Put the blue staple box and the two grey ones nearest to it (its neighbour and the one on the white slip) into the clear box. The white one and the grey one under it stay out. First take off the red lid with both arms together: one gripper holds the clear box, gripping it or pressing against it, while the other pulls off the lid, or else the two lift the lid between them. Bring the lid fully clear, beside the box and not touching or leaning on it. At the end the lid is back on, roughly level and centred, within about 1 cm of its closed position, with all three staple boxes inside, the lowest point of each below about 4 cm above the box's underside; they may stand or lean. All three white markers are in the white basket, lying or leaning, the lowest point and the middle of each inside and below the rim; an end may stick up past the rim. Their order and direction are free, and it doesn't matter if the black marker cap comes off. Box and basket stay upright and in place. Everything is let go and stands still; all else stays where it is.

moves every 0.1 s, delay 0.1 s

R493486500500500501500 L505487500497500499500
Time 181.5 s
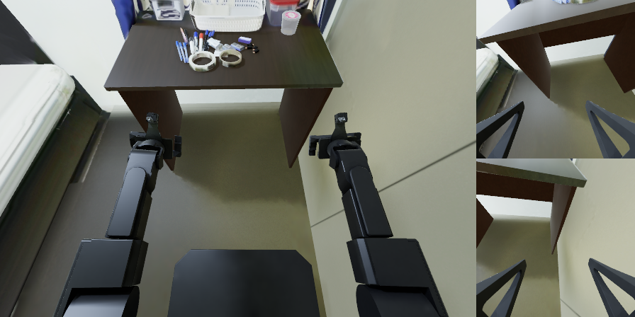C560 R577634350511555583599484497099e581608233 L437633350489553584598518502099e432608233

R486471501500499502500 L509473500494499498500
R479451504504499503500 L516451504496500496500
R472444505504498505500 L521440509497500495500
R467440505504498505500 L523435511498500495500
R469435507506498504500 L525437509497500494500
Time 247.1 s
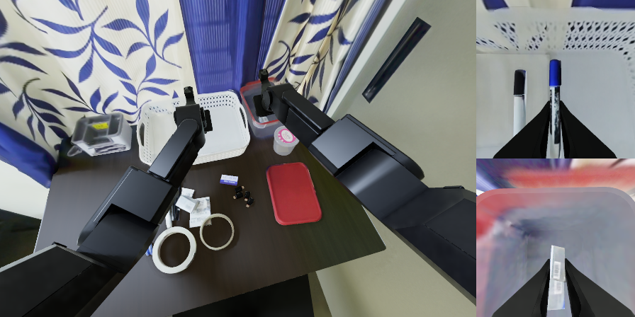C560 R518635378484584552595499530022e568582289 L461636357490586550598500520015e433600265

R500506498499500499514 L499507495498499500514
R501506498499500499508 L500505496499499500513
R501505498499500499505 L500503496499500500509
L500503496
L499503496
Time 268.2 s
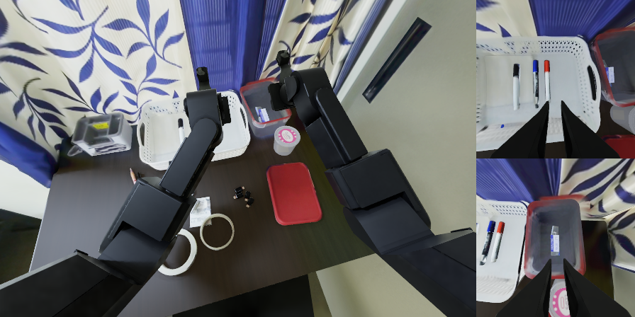C560 R525611359479582554595505530019e575596270 L479611344496583556599495514018e442604261

R515494480504501504493 L513494483505504498494
R516492476505501505493 L517495480506504497494
R522497468505501505500e529506464 L523501470505506496500
R516500476502500503500e523501475 L516500480504504497500
R515497478503500502500 L517498482504504497500
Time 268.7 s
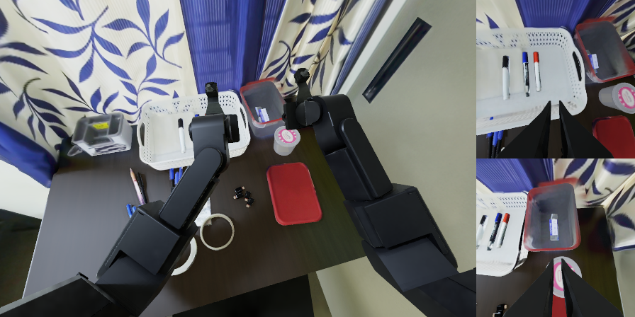C560 R533612346474577558595511529011e584601255 L486611333504578563599490506012e442608250

R513494476505500504500 L521497479505504496500
R518501465504500504500 L527501470504506495500
R516501476502500502500 L520500479503504497500
R514499479503500502494 L518500482503503497494
R514499477504500503494 L521502481504503497494e504502485
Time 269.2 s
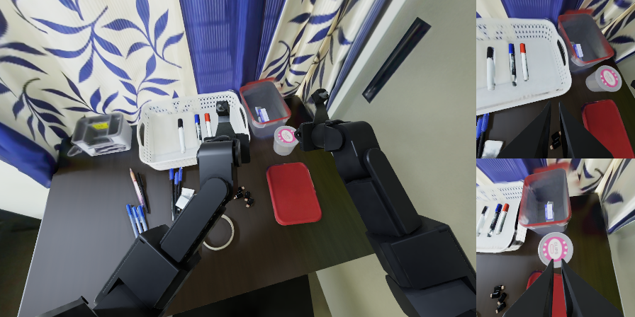C560 R539614334470573562595515528009e591603239 L494612323511573568599486498010e443611240

R521508467502500502500 L526508471502504497500e505503479
R514506477501500501505 L518506480501503498505
R513504481 L515507483501501498496
R513505479503500501500 L518509482502501498500
R519514468 L525515473
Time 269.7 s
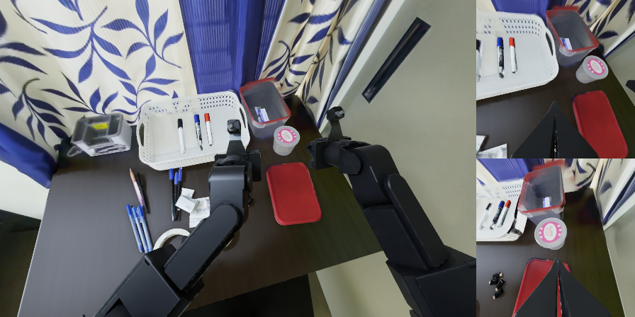C560 R545617323468569565594517528001e597602225 L501616314516568571598483494000e445613232

R513511477 L517511481
R512507482 L516513484499501500500e504500493
R512507481 L517516484e504500491
R517516471 L520523477
R512512478 L513521481
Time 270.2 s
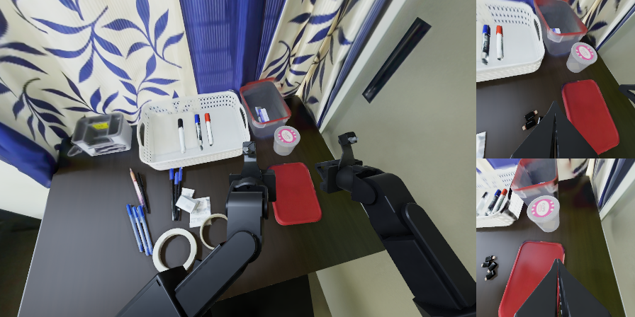C560 R552625311468569565594517528001e602598211 L510621304518567572598482493000e448613225

R510507486 L514514486
R509504489 L513510490
R510508486 L513512488e504499497
R508507487 L511511489e501499500
R507504491 L509508493
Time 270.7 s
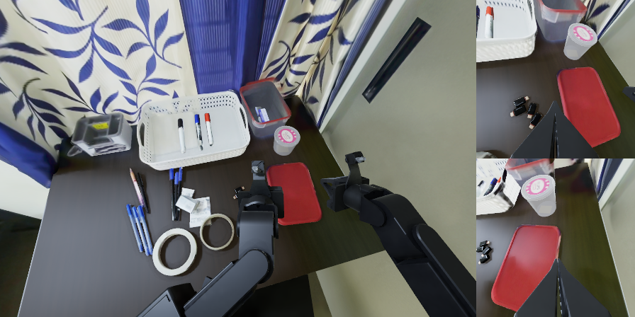C560 R556630303468569565594517529001e605594202 L515627297518568571598482493000e450614220

R507504493 L505507496
R506504494 L504508495
R506504494 L506508493
R506504495 L506508493
R506504494 L507507494e500499504
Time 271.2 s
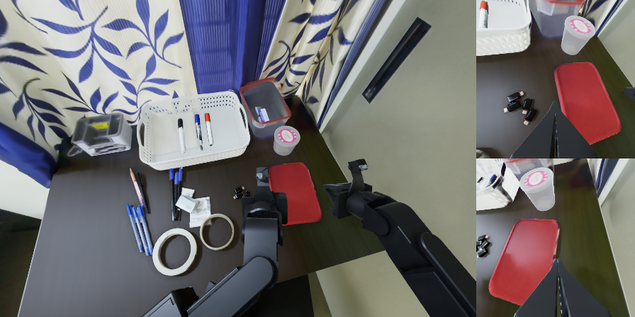C560 R558632300468569565594517529001e607592198 L516630295518568572598482493000e450614219

R505503496 L507505496e499499507
R504501498 L505501500
R503499501 L499499506
R503499501 L499499506
R503499501 L499498506
R503499501 L499499506
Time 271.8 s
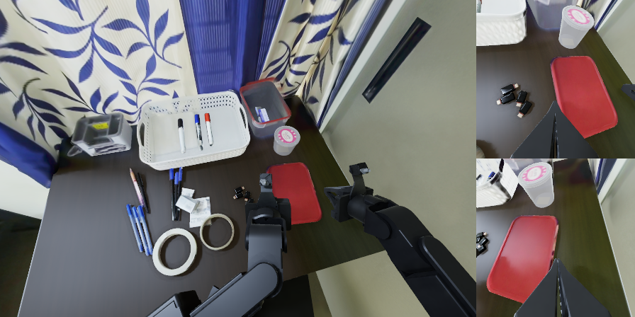C560 R558633298468569565594517529001e607592197 L518632292518569570598481493000e451614219

R502499501 L499499505
L499500502
hold
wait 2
R500503505500500501500 L498505506
R499507510 L497509510
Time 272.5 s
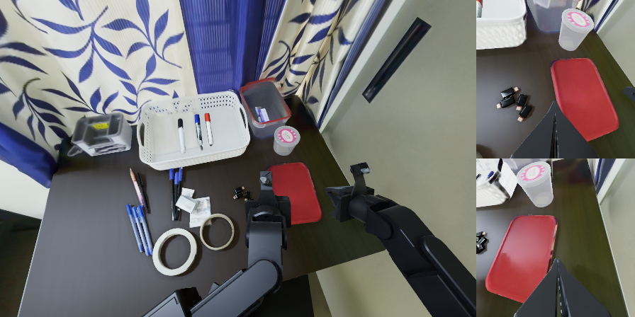C560 R559633298468569565594517529001e608591197 L519632294518569570598481493000e451614220

R499509512 L495510512
R496507509 L494510509
R493508504 L496509506
R492507502 L497509504e495499506
R492505503 L497507504e494499507
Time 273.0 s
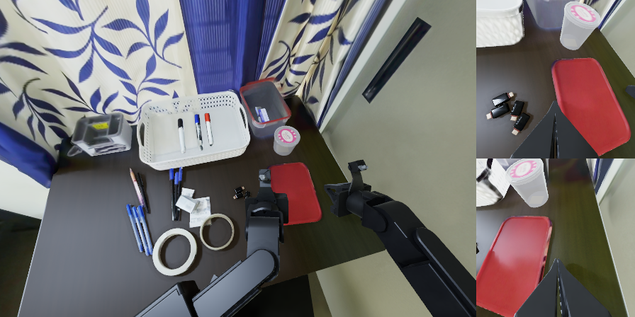C560 R560637302468569565595517528001e607592201 L518636297519569570598481493000e450614222

R492505502 L498505504
R491505501 L502506499
R491504499 L502506498
R493502500 L502503498
R494500500 L502500499
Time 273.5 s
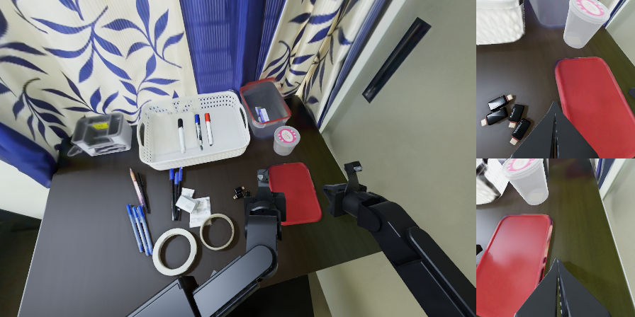C560 R560639302468569565595517528001e606593201 L518639299517568571598482493000e449614224

R494500500 L502499499
R494499500 L502499499
R494499500 L502499499
R495499501 L502499499
R497499501 L502499499
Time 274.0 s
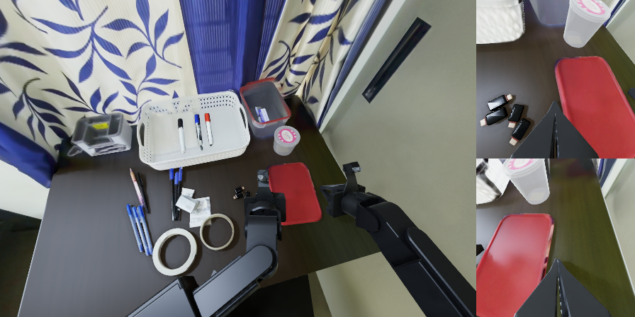C560 R559639302468569565594517528001e606594201 L518639299517569571598482493000e449614224

R498499501 L501499499
L501499499
L501499499
L501499499
L502499499
L502498499
R499499498 L503500498
R499499496 L504501496
R499499495 L503502495
R499499496 L502502495
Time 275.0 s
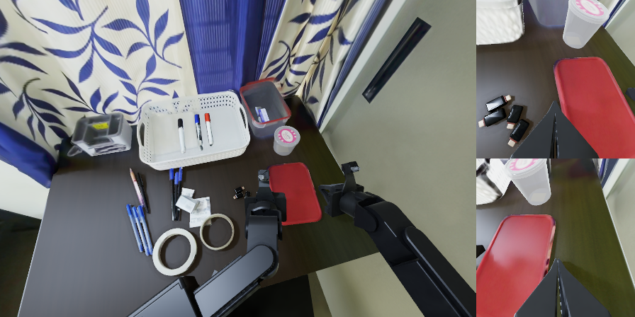C560 R558639303468569565594517528001e605594201 L518639299517568571598482493000e450614224

R495500496 L505502496
R492500495 L509502496
R486499495 L512501497
R484498495 L511500498e505499507
R488497496 L506499498e501499507
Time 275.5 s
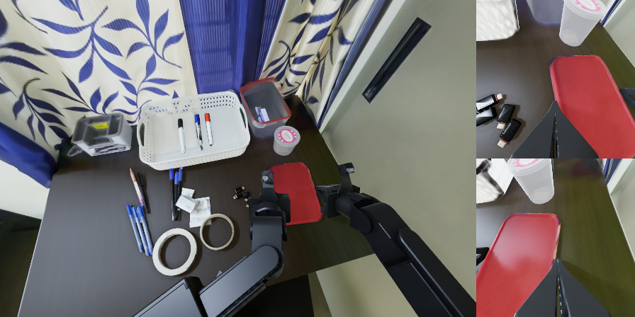C560 R556640302468569565594517528001e604595201 L521640298518568571598482493000e452614224

R491496496 L505499500
R491491496499498502500 L505491499501503500500
R491486496499498502500 L505483499501503500500
R491479497501498502500 L505478499501503500500
R491474498502498503500 L506472502503502499500
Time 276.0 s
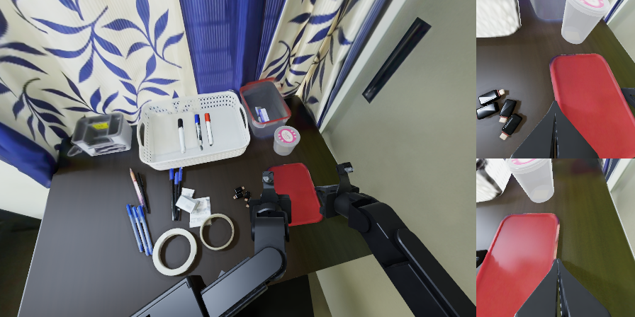C560 R555639302470571564595516527000e603596201 L520639297515571569598483495000e452614226

R492468498502498503500 L507468503503502498500
R492466497501498502500 L509466502503503498500e500498518
R492473498502498502500 L509473503503503498500e500498516
R492483498503498502500 L508482503504503498500
R490492496501497502500 L506490500502502499500
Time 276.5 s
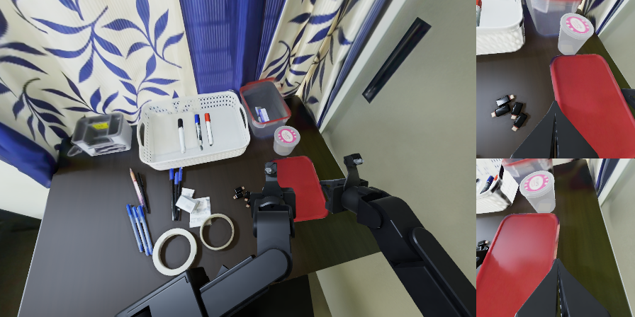C560 R555630302471570565595516526000e604595201 L521630298516570570598483495000e452613230

R490493496501497502500 L506492499502503499500
R490493496501497502500 L506492499502503499500
R490493496500497502500 L506492499502503499500
R490493496500497502500 L506492499502502499500
R491494496501498502500 L506493499
R491495496501498502500 L506493499
R491494496500498502500 L506493499
R491495496500498502500 L507493499
R491494497501498502500 L507493499
R491494497501498502500 L507494499
R491495496500498502500 L507494499
R491495496500498502500 L506493499
R491494497501498502500 L506493499
R491494497501498502500 L506494499
R491495496500498502500 L506494499
R491480497500498502500 L506479500
R491466499501498502500 L506464501
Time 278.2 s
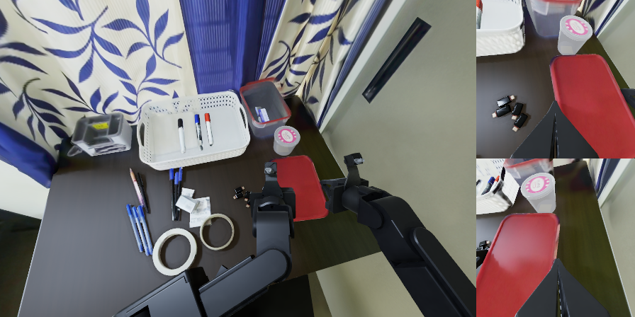C560 R555629302470571564595516526000e604595202 L520629297515570570598483495000e452613231

R491452506503497502500 L507450509503502497500
R492448512503497502500 L507445514503501497500
R491458524504497502500 L506455523503500496500
R488472532504496502500 L504469531502498495500
R486485527501496502500 L501481528501498498500
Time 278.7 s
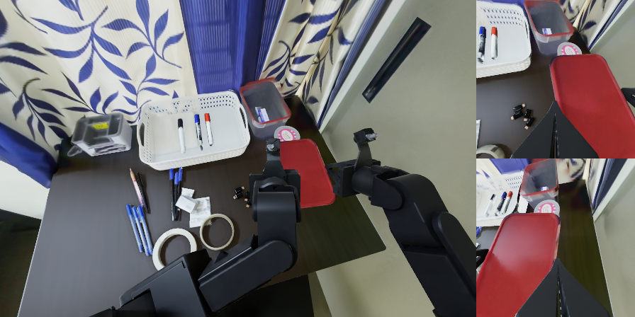C560 R553612308469570564595517528000e605596210 L519613303515569571599484495000e454612239

R486496527500496502500 L500488528
R484501530499496502500 L499495530500498499500
R483502529498496502500 L497496531
R482500530499496502500 L497496532501497499500e499490528
R482502530499495502500 L497496533e498489529
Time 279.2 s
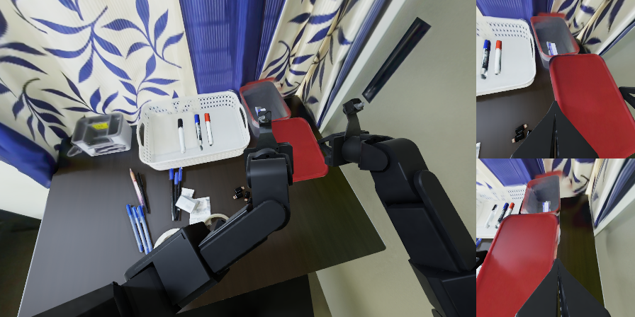C560 R550610324466569564593516532000e603598228 L516610317513569572598481500000e454609249

R481502529499495502500 L495495532501499502500
R479503528498495502500 L494497531500497501500
R480503529498495502500 L494499533
R481501529499495502500 L495497532501498500500e499488524
R481501529499495503500 L496495532501497501500e500486526
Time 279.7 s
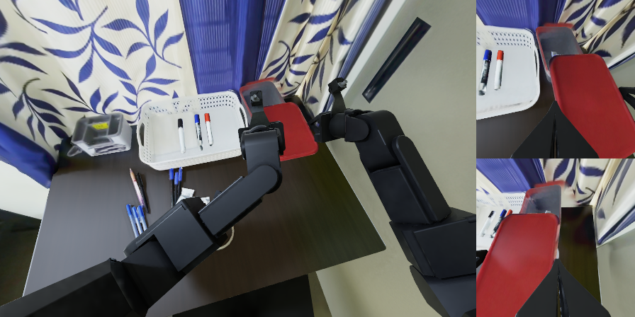C560 R547610341463569562592516537000e599597244 L513610332511569572598481504000e453605260

R480503530498495503500 L494496534501497502500
R480503528498496502500 L494497532
R479502529499496502500 L494496532500497500500
R480503531499495502500 L495496533
R482502530498496502500 L497494531500497499500
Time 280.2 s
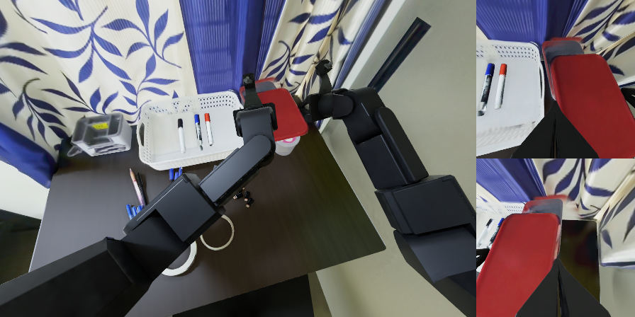C560 R542609357459569560589516542000e595594259 L508610347506569572598482509000e453600269

R485503526498497501500 L500494528e504485521
R487505522498498501500 L502496524500499499500e503485520
R485505518498497502500 L500494522502499501500
R485504515499497502500 L500496517
R487504509498498502500 L502496512
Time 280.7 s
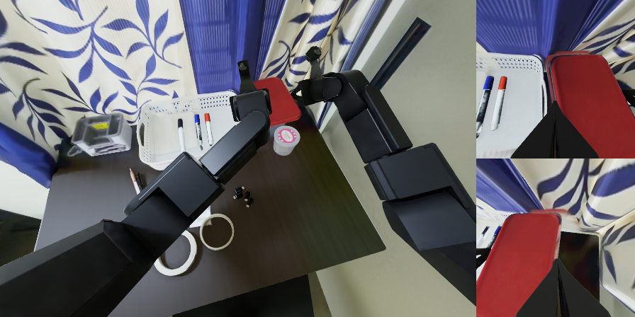C560 R539610369457569558588517545000e591589270 L505611359503568573598483512000e453596276

R489504506 L503496510
R490503506 L504496510e500491511
R489504506 L504496509e500490512
R488503505 L502494510
R485503504 L499497509
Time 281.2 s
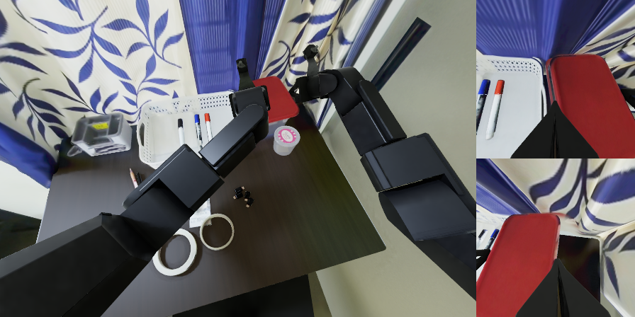C560 R538611374457570558588518544000e589587274 L505612363503569573597482513000e453594279

R485503504 L499499509
R485502503 L499497509
R486500500 L500495506
R487499498 L501494504e499493507
R488499498 L502493503e499494506
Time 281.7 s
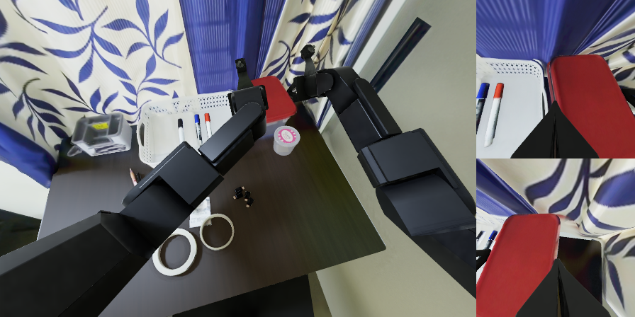C560 R537613376457570557588518544000e588586276 L504614365503569572597482513000e452593280

R488499498 L502492504
R488499498 L502492503
R489499498 L503492503
R489499498 L503492503
R489499498 L503492503
R489499498 L503492503
R489499498 L503492503
R489499498 L503492503
R489499498 L503492503
R489499498 L503492503
R488502499 L502496503
R487506499501497501500 L501499504501500500500
R487508499 L501502503
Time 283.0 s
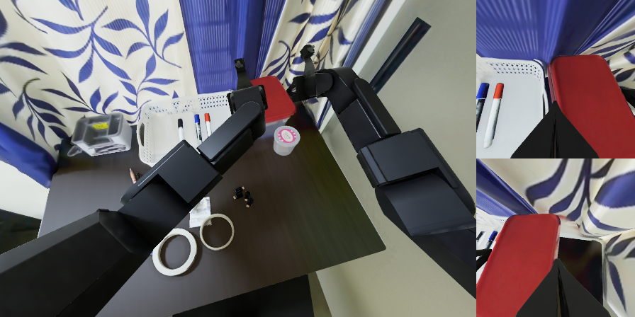C560 R537613376456569558588518545000e588586276 L503614366503569573597482513000e452592280

R489509498 L503502502
R490507498 L504502501
R491508497 L506503500
R491508497 L506504499e499497502
R491508497 L507505498e499497503
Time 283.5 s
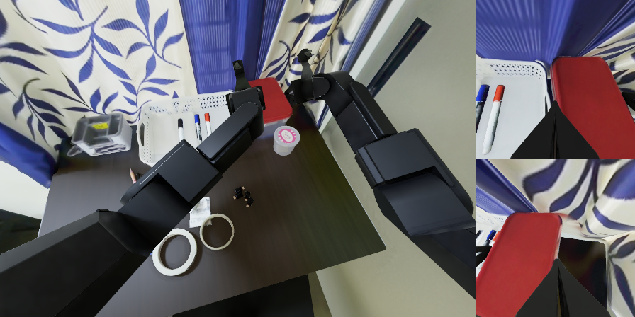C560 R536616377456569558587518546000e587586277 L502616367502569573597482515000e452592280

R490507498 L505503499
R490510496 L504504500
R491508496 L504501500
R490505496 L504501499
R495504497499499500500 L502501498
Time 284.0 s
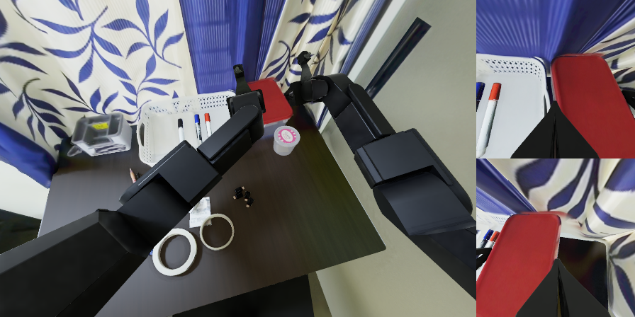C560 R536618377456568558587518546000e587586277 L503618367502568573597482514000e451592280

R498504498499500500500 L500502498500503500500
R499503498 L499502498
R498503498 L499501498
R498503498 L499501497
R501503499 L497501496
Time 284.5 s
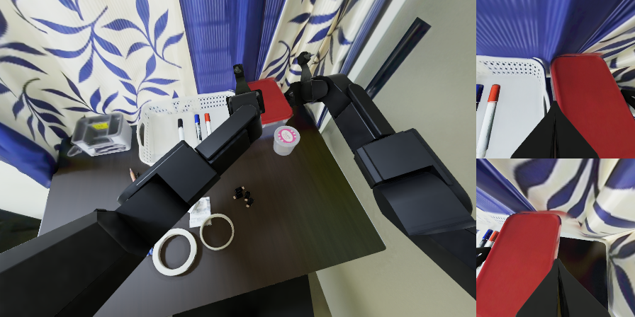C560 R536618377456569558587518546000e587586277 L503618367504568573598482512000e450592280

R504502500 L495501496
R507502501 L493501496e489498501
R511503501 L492501496e488497501
R514502502 L489499498
R515502503 L489498501
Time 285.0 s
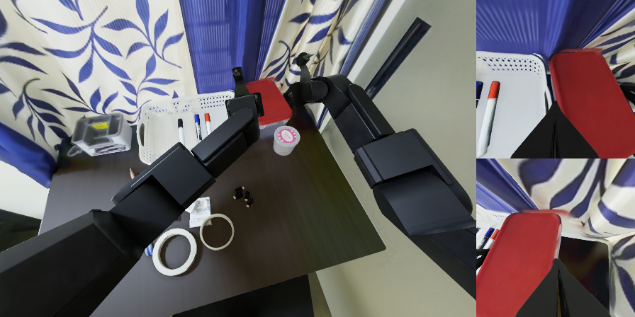C560 R536618377454568557586518548000e587586277 L502619365506568573598481510000e448592280

R513501503 L490499502
R513500503 L490501501
R512500503 L490501501
R512500503 L490501502
R511500502 L492501501
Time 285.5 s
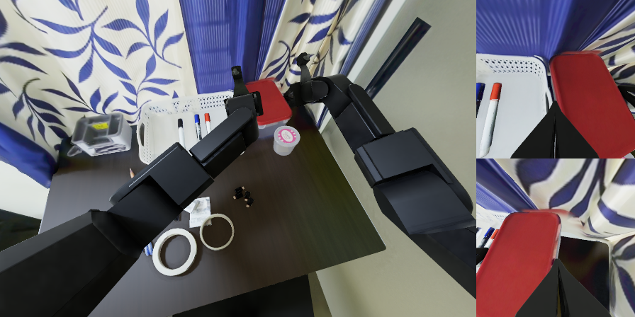C560 R536619377454569557586518548000e587586277 L502618365505568573598481510000e447592280

R508499502 L495500500
R504499501 L498500500
R502499501
R501498500
R501498500
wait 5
R502492500 L498492499
R503484501 L497484499
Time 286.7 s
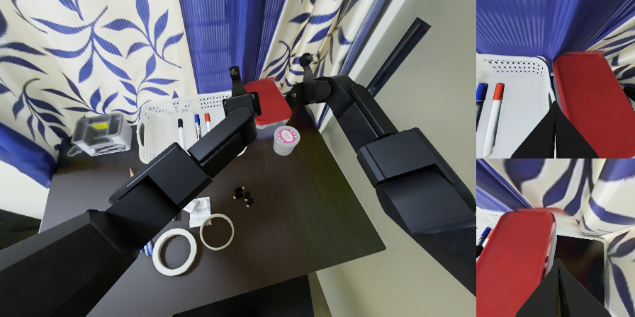C560 R538619377455569557587518547000e588586277 L500619365505568573598482511000e446592280

R505473497501500500520 L499472496502500500520
R504466493502500500520 L504464493502501500520
R505470483503499500531 L511463486504502499536
R504481476502499501522 L512468483505502500522
R504493473500499500512 L514480480502503499512
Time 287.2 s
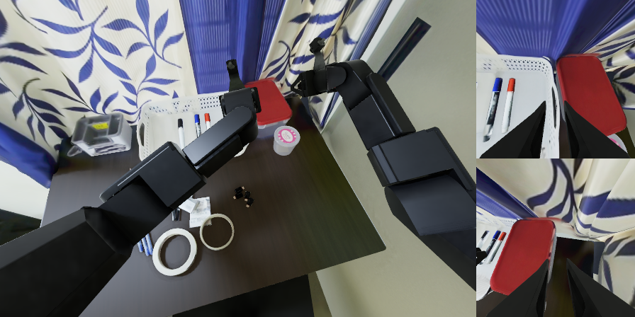C560 R542607374456569557587518546033e592585275 L499610359503570572597482514033e443591281

R501496483 L510487489
R500492488 L506489492
R501493487 L504491490
R502496486 L506491489
R501497488 L506492491
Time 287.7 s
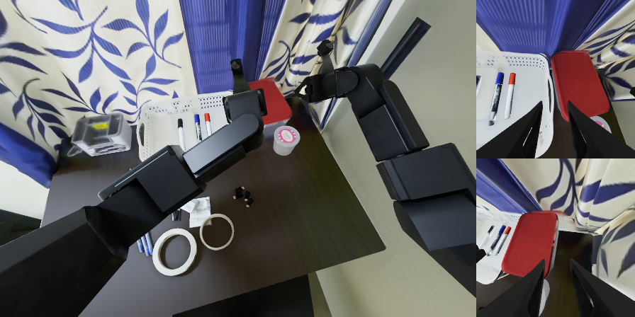C560 R544605366456569557587518546039e596588268 L502606353504569572598482512039e443590282

R500497490 L505493492
R500497490 L504494493
R501498490 L505494493
R501498490 L504494493
R501498492 L504494494e504503496
